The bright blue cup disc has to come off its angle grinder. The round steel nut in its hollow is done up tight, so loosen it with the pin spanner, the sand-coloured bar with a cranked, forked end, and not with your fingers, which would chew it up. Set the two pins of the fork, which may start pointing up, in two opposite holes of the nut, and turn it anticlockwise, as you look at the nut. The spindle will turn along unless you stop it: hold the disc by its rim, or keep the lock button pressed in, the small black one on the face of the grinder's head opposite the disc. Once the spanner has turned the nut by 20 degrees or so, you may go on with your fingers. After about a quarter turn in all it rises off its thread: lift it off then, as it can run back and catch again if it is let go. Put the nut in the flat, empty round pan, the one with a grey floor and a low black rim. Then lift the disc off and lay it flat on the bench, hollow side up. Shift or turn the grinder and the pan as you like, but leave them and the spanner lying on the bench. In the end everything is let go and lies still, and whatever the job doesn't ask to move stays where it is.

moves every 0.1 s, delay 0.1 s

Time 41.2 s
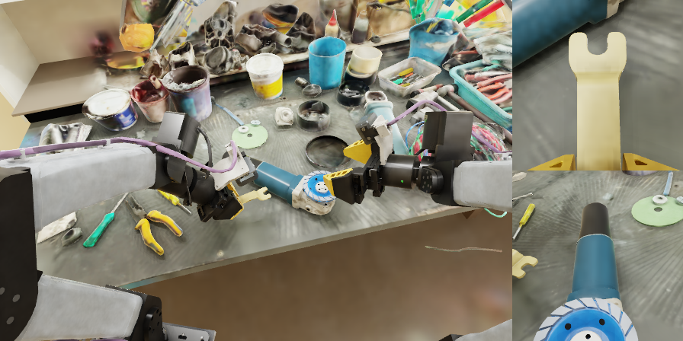C548 R529609349420534549557517580093 L481628340557579521536499407019

R500506493477520495500 L502532492501508493490
R502506495477522495500 L505525492501506493490
R503504496477522495500 L506520492501505493490
R504501498478523494500 L506519491500504494490
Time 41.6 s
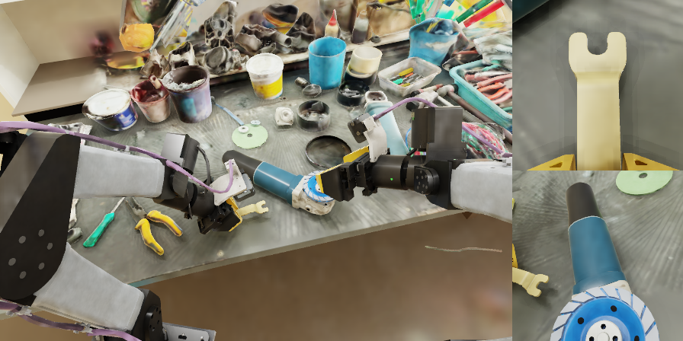C548 R527611347430548553570529565093 L480639340559579520532500405019

R505500498479523494500 L505514489499504494490
R506500497479523493500 L505508487498503495490
R507501496479523493460 L505503487498503495490
R507501495479523493460 L504502485496503495490
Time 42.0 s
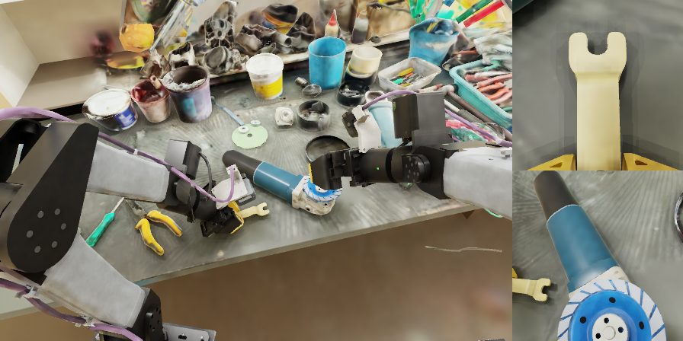C548 R526611348444562555582536544083 L481642341559578522531503405019

R507502494479523493463 L504503483495503495490
R507505493479523493482 L504504482495503495490
R507508493478523493491 L503503485495502496524
R508512492476523492500 L502501490497501497524
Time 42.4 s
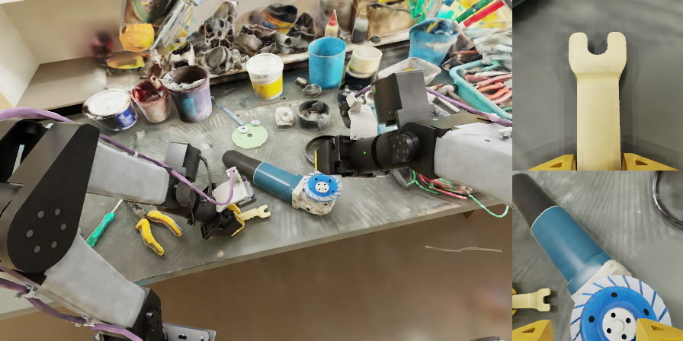C548 R526608349457573553590538521036 L481643339561577520529501404020

R509513491476522492500 L501499496499501498519
R509511490476522492500 L500500497
R509511488476522491500 L499490498
R509511487476522491500 L499480499
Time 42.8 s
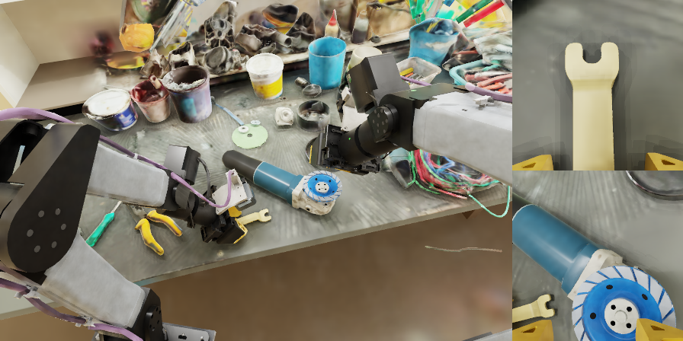C548 R525609350470584545593536496036 L482642338564575518528499404041

R509511486476522491500 L506470498501495499500
R509511485476522491500 L513463498502491497500
R509514484476522490500 L521467498503484495540
R508516483476521490500 L525477495501479494540
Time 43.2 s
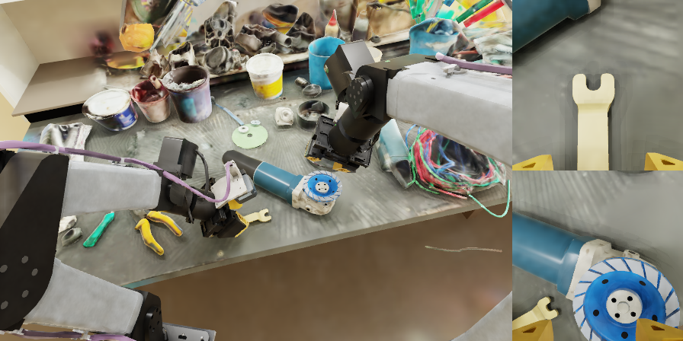C548 R524610351481593533591529472036 L485633338566571524530503405051

R509518482475521490500 L524486496501474494531
R509518481475521490500 L524484505503470494513
R509517480475521489500 L524478513507468492506
R509517479475520489500 L524473518509466491500
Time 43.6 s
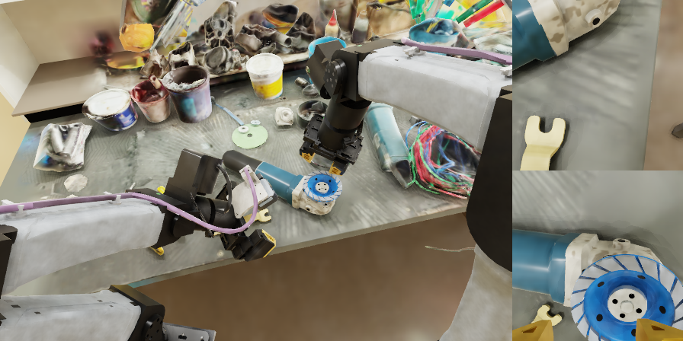C548 R523614352490598518585518450036 L495629330566569531542501409092

R510512479480514490500 L521472519510465490500
R511508478485509491500 L520471520511465489500
R511503478489504492500 L519469520512464488500
R510501482492502493500 L519468520512464487500
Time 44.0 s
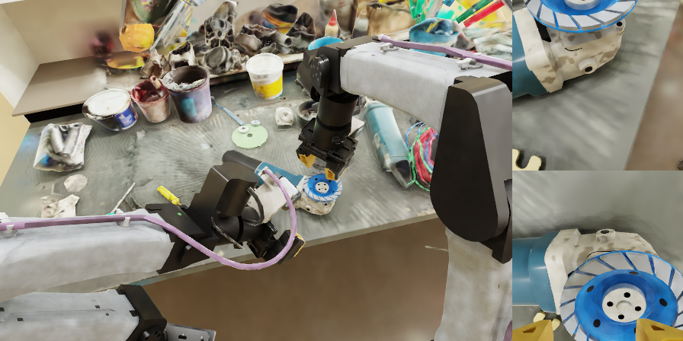C548 R523617351494600505577508437036 L505625328561564547559504419092

R509501484493501494500 L518468520512465487500
R509502485493500494500 L518464523512467486500
R508502486494500495500 L517460523513470485500
R506502490495500496500 L511464522511476486500
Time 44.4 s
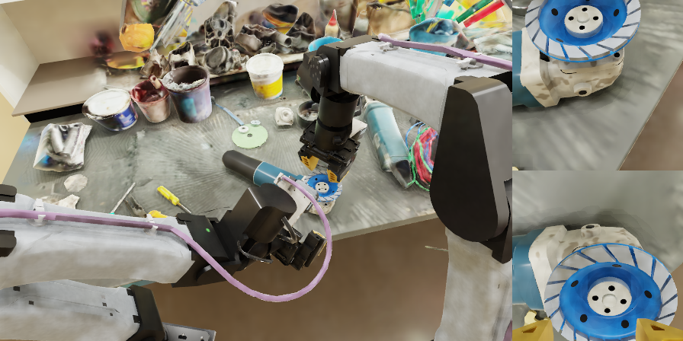C548 R525617349497600502576504435036 L511623328551559562574506433092

R504502493497500497500 L508467518510479488500
R502502496 L508470516509481489500
L511471513509483490500
L511473511509484490500
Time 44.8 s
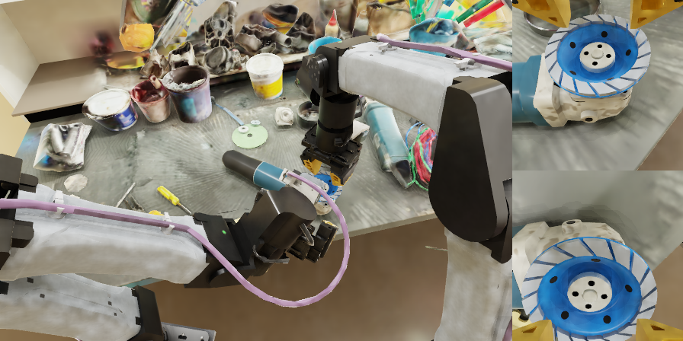C548 R526617347500600499576499435036 L514620330546553571582505443092

L509474511508484490500
L509474510508485490500
L509473510508485490500
L507476510507487491500
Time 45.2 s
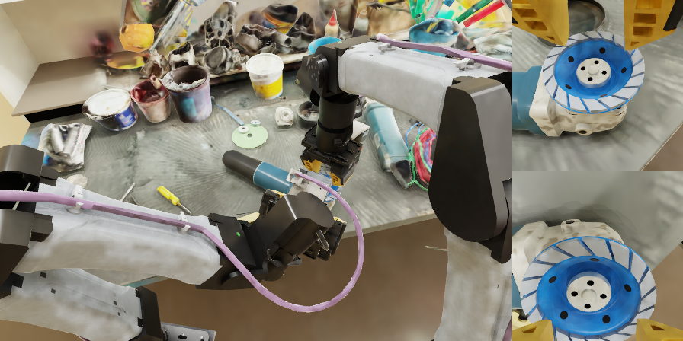C548 R526617347501600499576499435036 L517618330542550576586504449092

L504479510507489492500
L501481509506490493500
L502482508506491494500
L502482508506492494500
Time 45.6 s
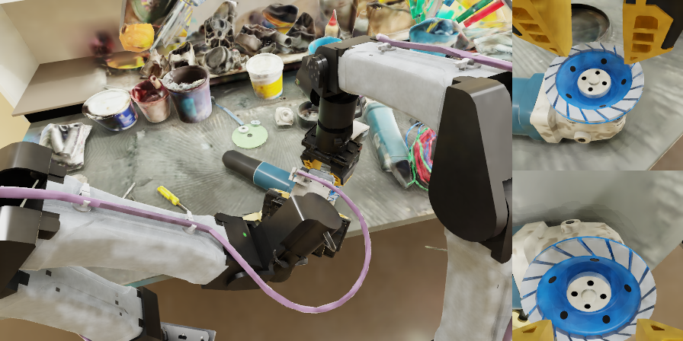C548 R526617347501600499576499435036 L517617330540548578588504452092

L503483508505492494500
L502484507505493494500
L500488506504494496500
L498493504503496498500
